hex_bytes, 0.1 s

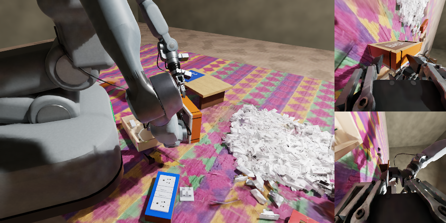R -11 513 972, -8 1 100, 0 -100 1, 28. L 78 523 1002, 23 70 -67, 22 -71 -67, 64. Camera 663, 0 51 86, 100 0 0

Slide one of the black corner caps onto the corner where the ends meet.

7FE7F2801800800800FFF8008008008008008006E7
